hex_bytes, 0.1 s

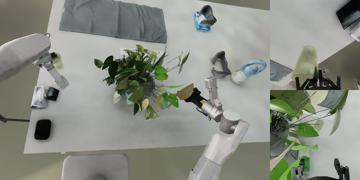R 406 712 338, -35 57 75, 90 -1 43, 70. L -273 738 446, -13 91 40, -76 16 -63, 4. Camera 874, 18 90 40, 98 -19 0

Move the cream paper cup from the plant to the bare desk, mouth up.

8008008008008008000007C282785080F7A8869FFF
